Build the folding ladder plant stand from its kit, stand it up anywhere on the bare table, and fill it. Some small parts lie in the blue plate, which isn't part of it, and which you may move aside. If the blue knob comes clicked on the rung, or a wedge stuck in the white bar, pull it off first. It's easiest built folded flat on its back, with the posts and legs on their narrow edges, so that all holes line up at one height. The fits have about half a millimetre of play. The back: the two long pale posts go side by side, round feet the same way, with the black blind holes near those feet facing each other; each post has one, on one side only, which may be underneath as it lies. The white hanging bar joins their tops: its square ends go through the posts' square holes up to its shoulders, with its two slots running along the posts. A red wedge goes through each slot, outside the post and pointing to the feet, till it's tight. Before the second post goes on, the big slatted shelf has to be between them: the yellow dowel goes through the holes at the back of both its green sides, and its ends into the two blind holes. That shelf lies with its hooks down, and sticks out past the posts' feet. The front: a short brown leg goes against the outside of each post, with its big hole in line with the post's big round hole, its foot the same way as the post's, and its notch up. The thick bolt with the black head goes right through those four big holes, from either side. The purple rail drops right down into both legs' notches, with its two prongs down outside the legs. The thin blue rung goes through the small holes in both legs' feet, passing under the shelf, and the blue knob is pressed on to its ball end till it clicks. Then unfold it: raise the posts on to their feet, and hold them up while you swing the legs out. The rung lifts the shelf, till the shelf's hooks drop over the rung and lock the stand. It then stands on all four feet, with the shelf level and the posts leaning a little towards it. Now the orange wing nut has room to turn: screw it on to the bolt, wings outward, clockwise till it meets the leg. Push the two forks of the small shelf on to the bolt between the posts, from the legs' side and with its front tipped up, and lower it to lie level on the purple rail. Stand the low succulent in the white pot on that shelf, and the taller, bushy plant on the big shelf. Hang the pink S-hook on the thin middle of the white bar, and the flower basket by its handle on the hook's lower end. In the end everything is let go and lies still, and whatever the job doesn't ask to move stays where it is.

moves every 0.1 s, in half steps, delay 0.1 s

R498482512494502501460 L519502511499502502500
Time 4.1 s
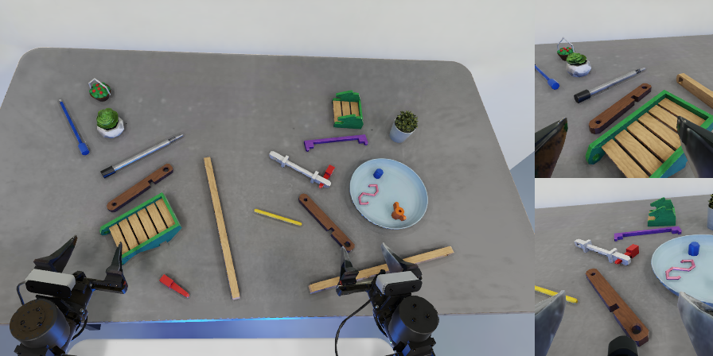C561 R565679313483526595598509515085 L437678313514522597599500486085

R496464523486506501460 L537506521497504500500
R496438536485510503470 L551502532497504500500
R498432543483512504489 L556496539501502498500
R501440540483512504500 L555490541504502498500
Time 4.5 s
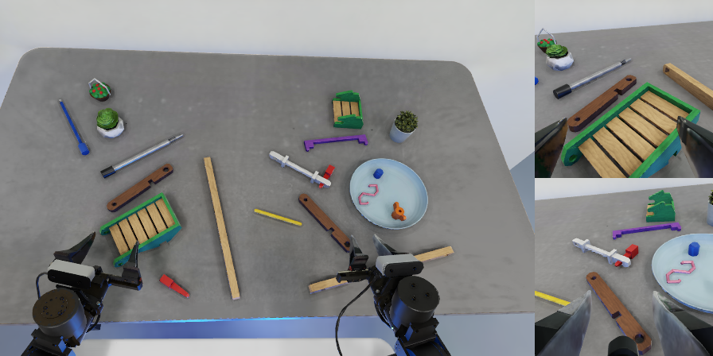C561 R564672317485536592599511511044 L445681316519528594598501480085

R499452538479512503500 L556482542505502497500
R498460537475512502500 L561486543504502495500
R496460539473512504500 L565492541503504497500
R499470538473512504500 L565494541500504497500
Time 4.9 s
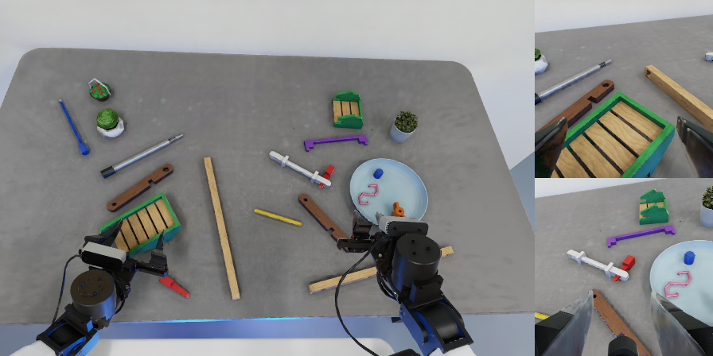C561 R563662326491548587599514503043 L457682323522530593597502477085

R499482538473512504500 L566496542500504497500
R498488537472514503500 L566500542498506499500
R498492537472514503500 L566504540497506500500
R498496537475514502500 L566504540497506500500
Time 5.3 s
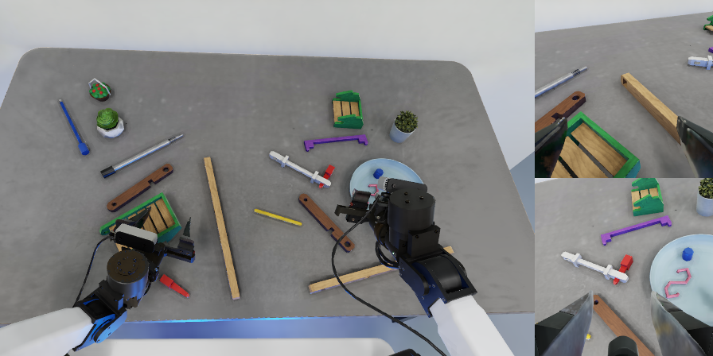C561 R562657335496563578598516493043 L471682332527532591596501471085

R500502537475512502500 L564508538496506499500
R500504537473512501500 L564508538496506499500
R498504537472512503500 L567508538494506501500
R496506536472512503500 L569510537493506502500
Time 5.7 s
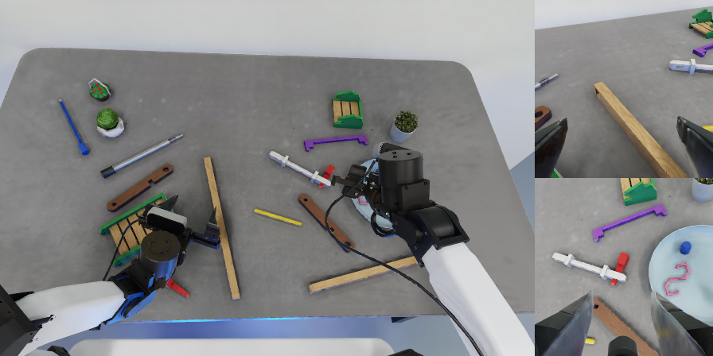C561 R561656342500573568598515484043 L482683338530534589595501468085

R496510536473512504500 L567514535493506502500
R496512536473512504500 L565518534493508502500
R496512536472512503500 L564518535492508504500
R495520535472512503500 L567518535492508504500
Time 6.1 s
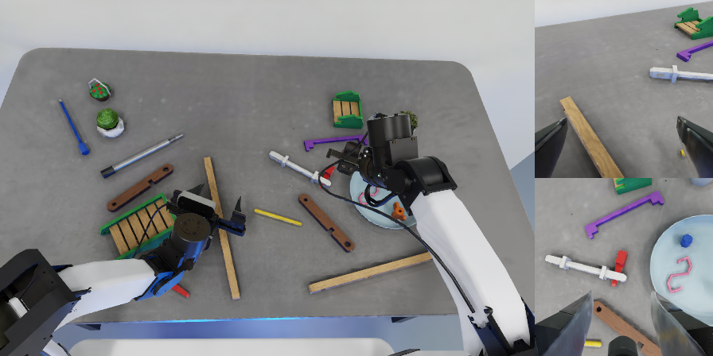C561 R560657351503583556596514475043 L495684345533537587593501464085

R496528533471512504500 L570518535492508504500
R496532533471512504500 L568520534492508504500
R496546533472512503500 L567520535492508504500
R496560533470512501500 L567520535492508504500
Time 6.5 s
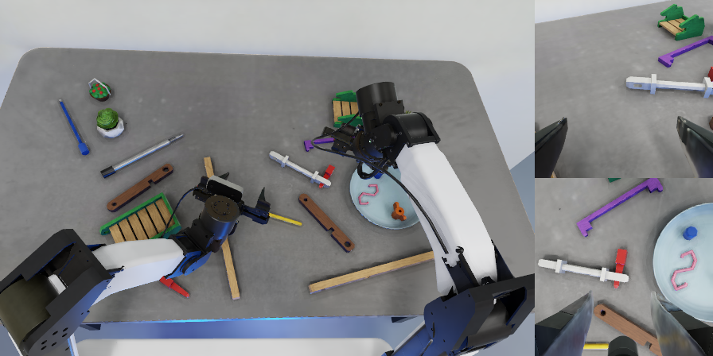C561 R559661359504591542594511467043 L508686352537540584591501459085

R496568533470512501500 L565522534492510504500
R496572530475510502500 L567522532492510504500
R497574526476510504500 L568522534492508504500
R497574526477510502500 L567522532493508505500
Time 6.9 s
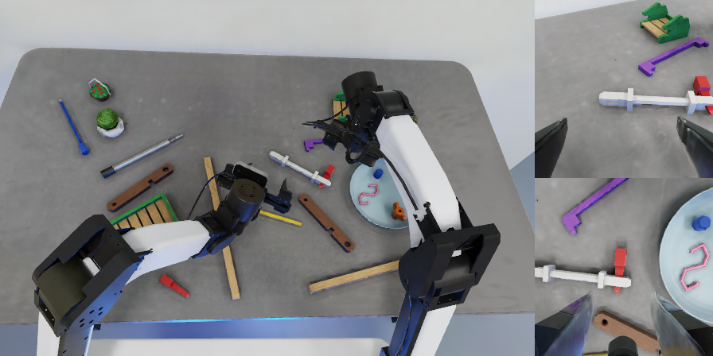C561 R559672366505596527591506459043 L521687359541543581589500455085

R498550514484506500500 L540522521493506505500
R498546509487504500500 L531522516493506505500
R498542509489504501500 L534520518495504503500
R499550510489506501500 L537520518495504503500
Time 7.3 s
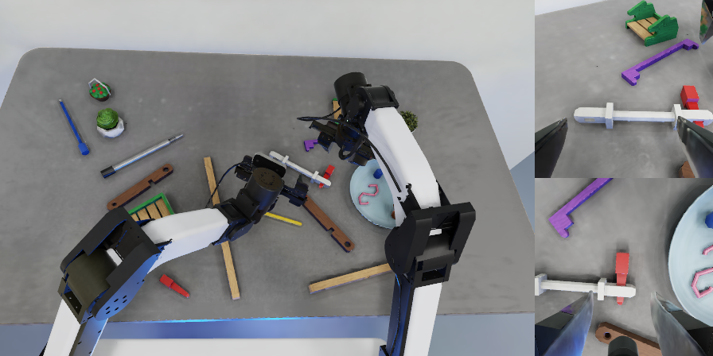C561 R558681370505598519590504456043 L530688364543545578588500452085

R499544507489504501500 L530522514495504503500
R499534507490504499500 L525520511495504503500
R500524503492502501500 L516518508
R501522498493502499500 L513518506
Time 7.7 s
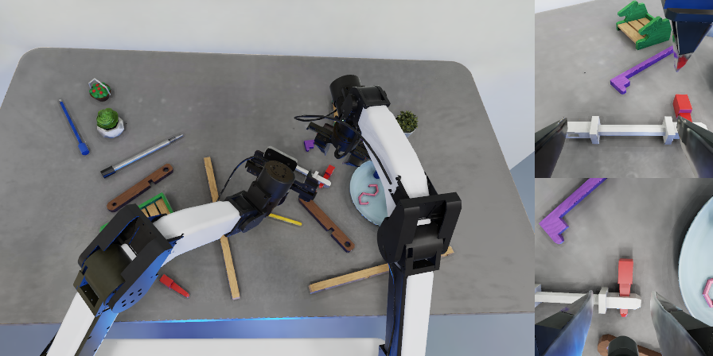C561 R558687372505599514589503454043 L535689367544547576587499450085

R500522500493502499500 L513518506
R499526502493502499500 L515518507497504503500
R500528500493502499500 L515518507
R500526500493504499500 L515518507
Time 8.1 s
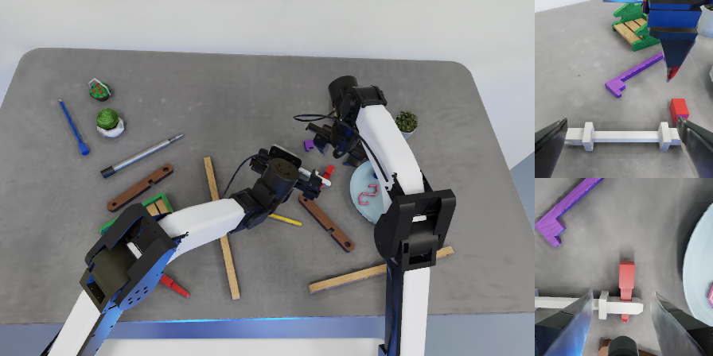C561 R558690373504599512588502453043 L538689368545547576586499449085

R502520501493502499500 L510518506
R503516497493502499500 L506518502
R502512494 L503516500
R501512493 L501516498
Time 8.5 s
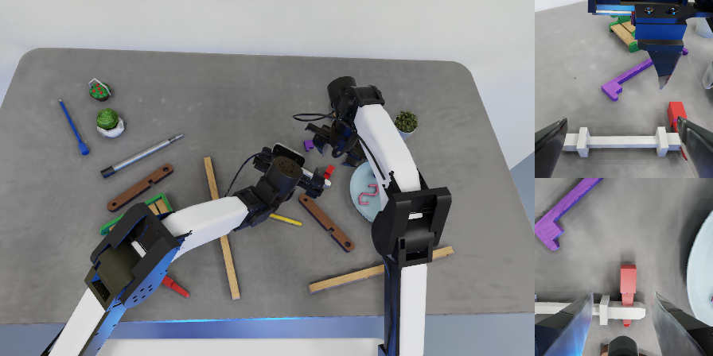C561 R558691374504599511588501452043 L539689369545547575586499449085

R501512496 L501516498
R501512496 L502516501
R501512496 L500516500
R499510494 L500516500
R501510496 L500516500
R501512496 L500516500
R499512494 L500516500
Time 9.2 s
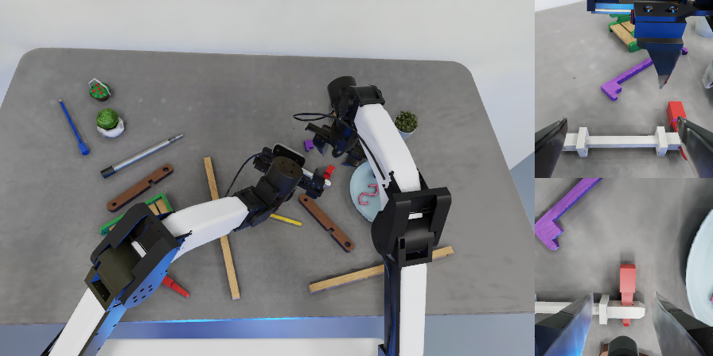C561 R558691374504599511588501452043 L539689369545547575586499449085

R499512494 L502512501
R499512494 L502508501
R499512494 L502502501
R501512496
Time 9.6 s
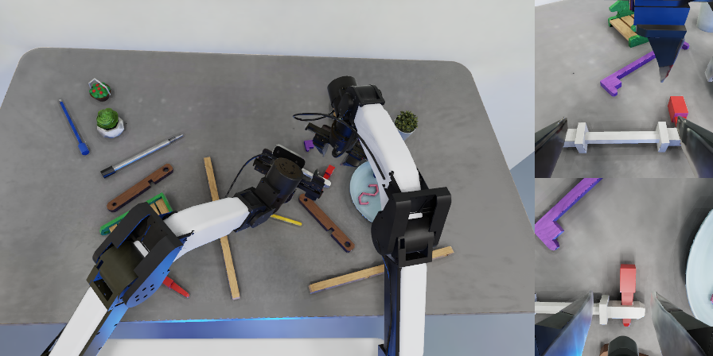C561 R558691374504599510588501452043 L539691369545548575586500449085

R501510496
R500504497
hold
hold
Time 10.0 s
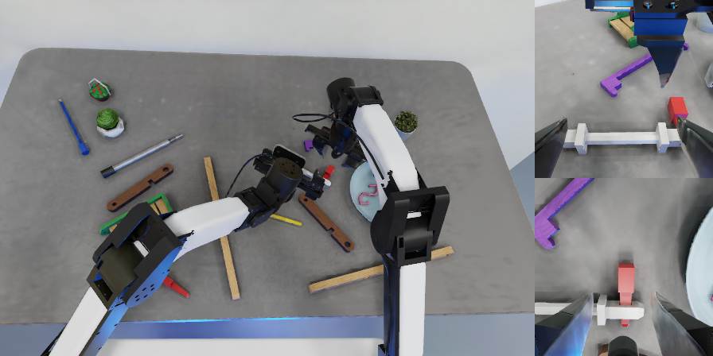C561 R558692373505599509588500452043 L539691369545548575586500449085

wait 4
L501514508497500500500
L504528517
L505540522
L508542522
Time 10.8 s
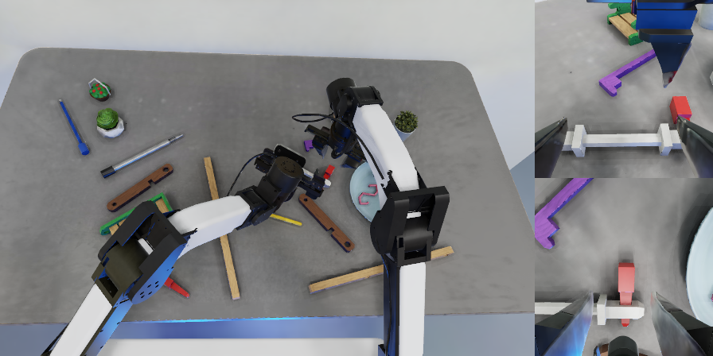C561 R558693373505600509588500452043 L540695371545549574586500448085

L506530515
L504520508
L502512504
L502512504
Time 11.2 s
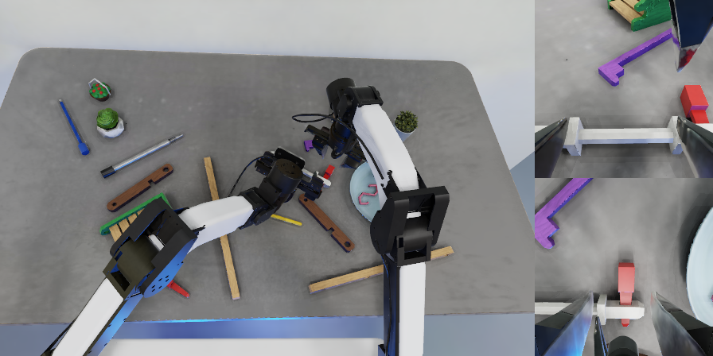C561 R558693373505600509588500452043 L541701373545550574586500448085

R503518500 L502506501
R504534501 L500506500
R505538504 L498506499
R504530508 L498506499
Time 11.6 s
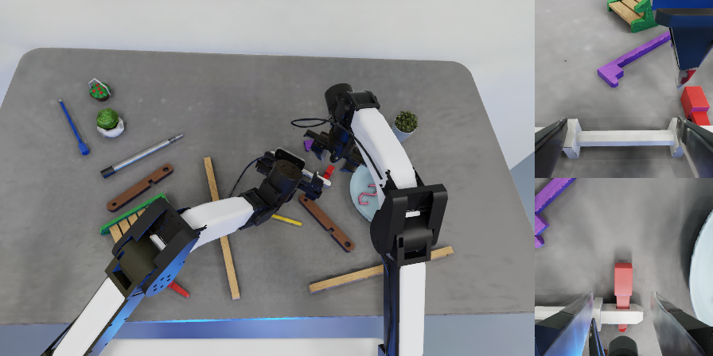C561 R558697372505600507588499452043 L541701373545549574586499448085

R504526508 L498506499
R503520505 L498506499
R503518505 L498506499
R503516505 L498506499
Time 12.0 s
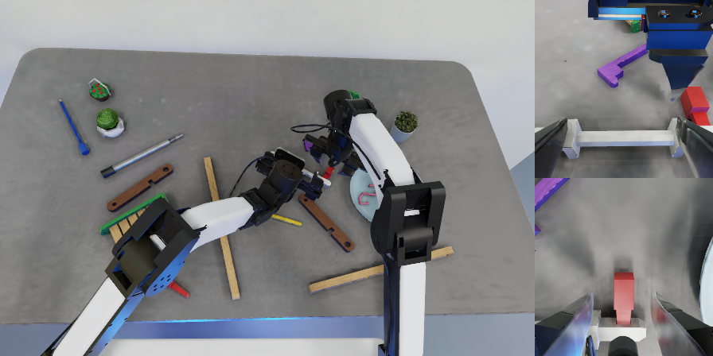C561 R558702373505600508588500452043 L541701373545549575586499448085

R503512505 L498506499
R503514503 L498504499
R503516503 L498504499
R503514503 L498506499
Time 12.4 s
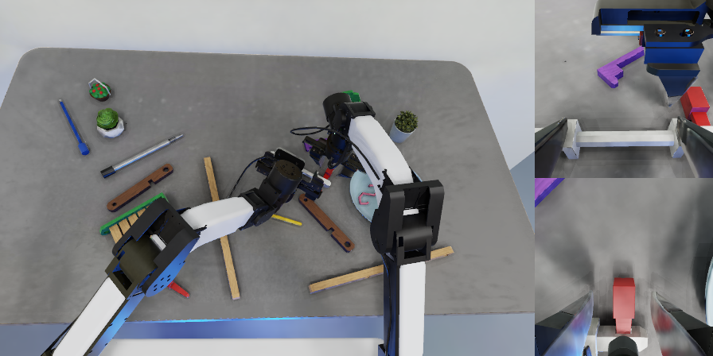C561 R558704373505600508588500452043 L541701373545549575586499448085

R502508504 L498504499
R503502503 L498504499
R503502503500500500460 L498504499
R503500503500500500460 L498504499
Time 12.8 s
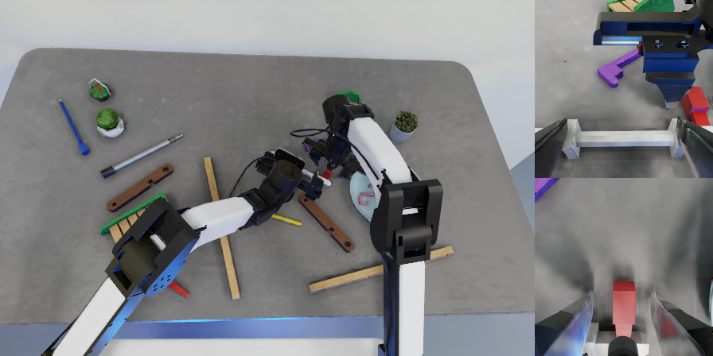C561 R558706373505600508588500452036 L541701373545549575586499448085

R502500501500500500471 L498504499
R502500501500500500485 L498504499
R502500501500500500485 L498504499
R502500501500500500485 L498504499
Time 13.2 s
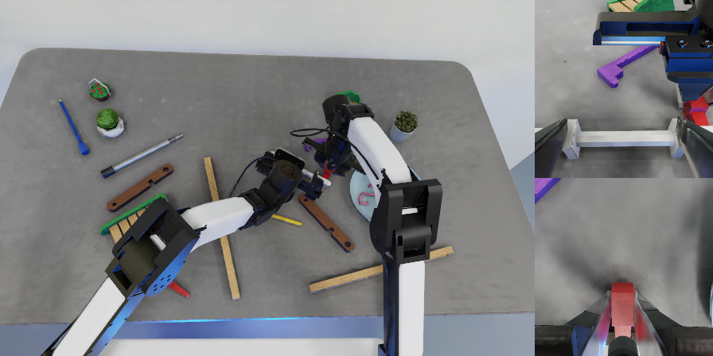C561 R558706373505600508587500452015 L541701373545549575586499448085

L498504499
L498504499
L498504499
L498504499
L498504499
L498504499
hold
R503498503
R502498504503500500490
R502498504504500498490
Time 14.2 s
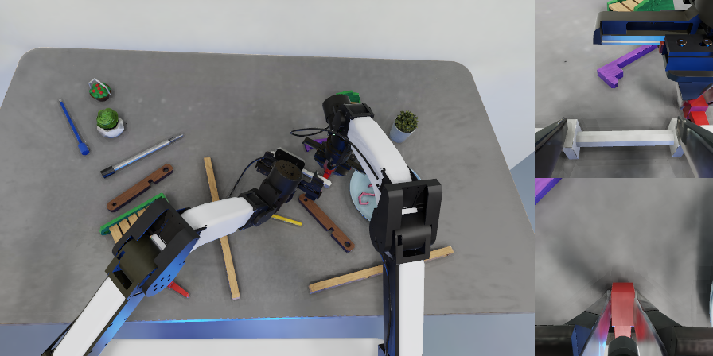C561 R559706373505600508587500451015 L541701373546548575586499448085

R503498505505500497490
R510496513505500497490
R515496523505500497490
R517498527
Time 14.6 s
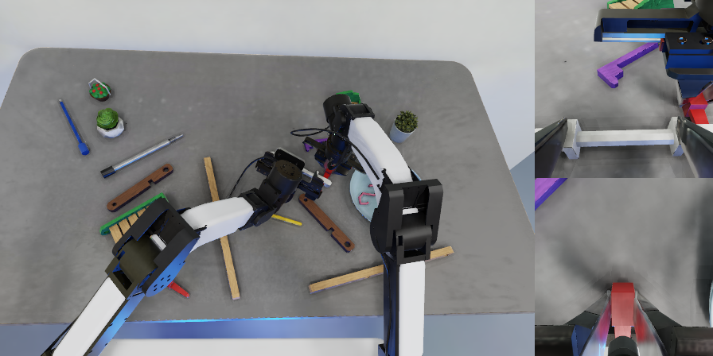C561 R559706375505599510587500451015 L541701373545548575586499448085

R515500526
R515500523
R513500519
R508500509
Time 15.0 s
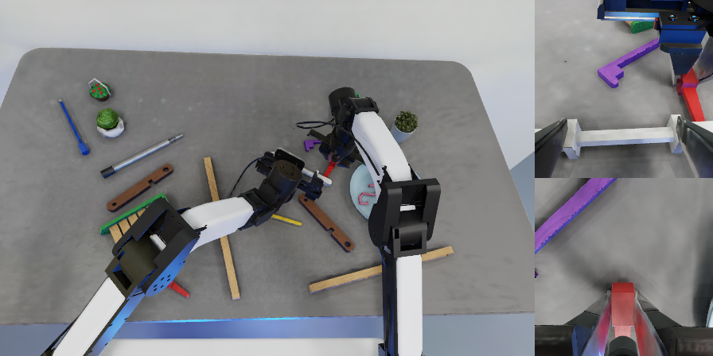C561 R562705380506599512587500451015 L541701373545548575586499448085

R506500508
R505500509
R508500512
R508500506
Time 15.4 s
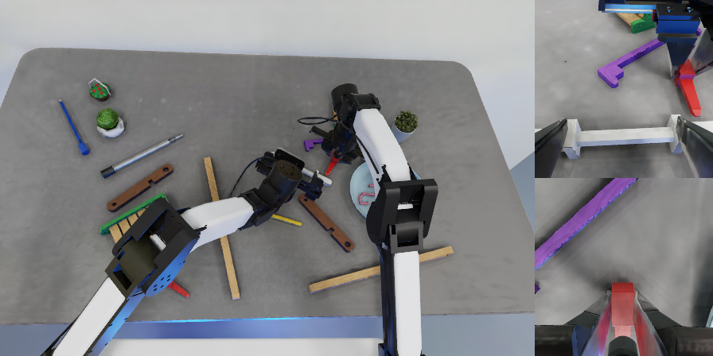C561 R564705383506599511587500451015 L541701373545548575586499448085

R506502505
R504504508
R502504507
hold
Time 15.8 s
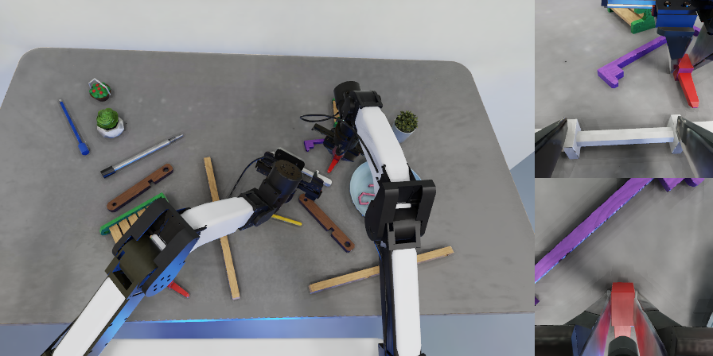C561 R565706384507599511587500451015 L541701373545548575586499448085

hold
hold
hold
R498500499500498500531
R498500499500498500531
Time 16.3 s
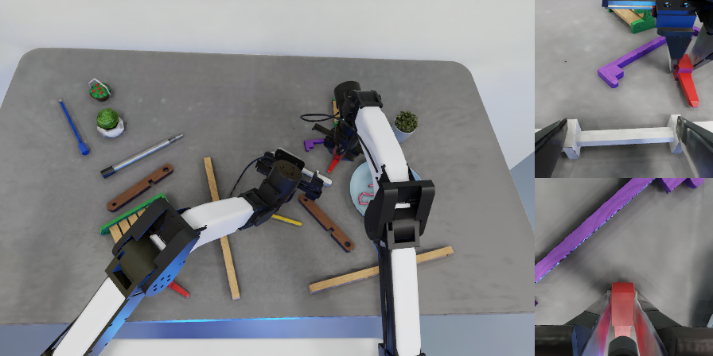C561 R565706384507599511587500451018 L541701373545548575586499448085

R498500499500500500525
R499498502502500501507
hold
hold
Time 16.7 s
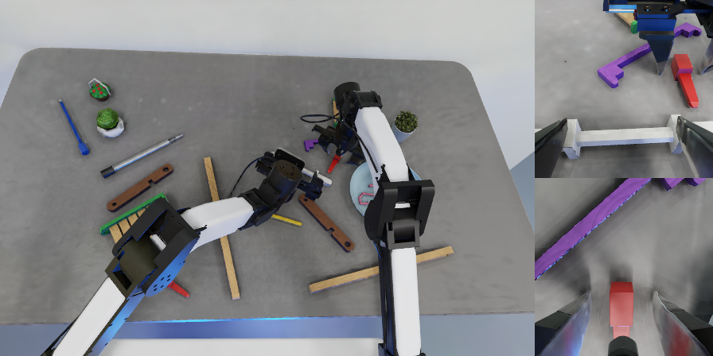C561 R565707384507599510587499451046 L541701373545548575586499448085

R499496502
R499496502
R500494503
R499494502
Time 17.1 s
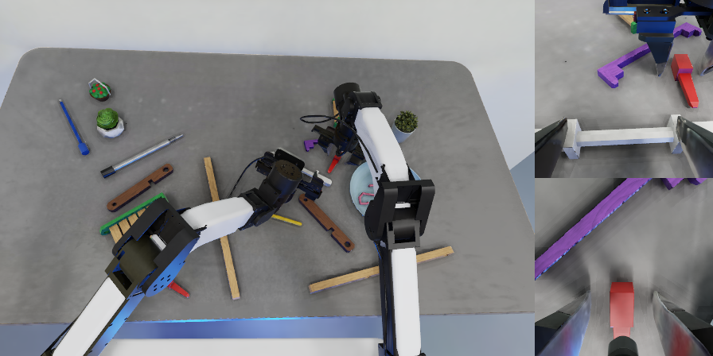C561 R565707384506599510587500451046 L541701373545548575586499448085

R499494502
R499496502
R499496502
R499496502
R499496502
R500496500
R500496500
hold
R499496502
R499496502
R499496502 L500482500
R499494502 L500464500
R499496502 L498446499
L497430500503498497500
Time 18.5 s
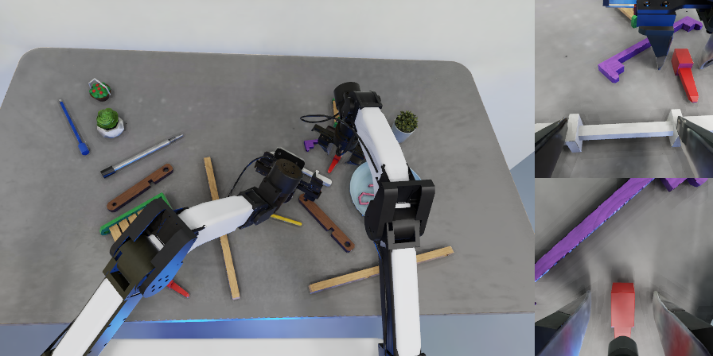C561 R565707384506599511587500451046 L540701372544553573586500448085

L482434490497488495460
L467448477490480497460
L451468465483474499470
L445474459480470499490
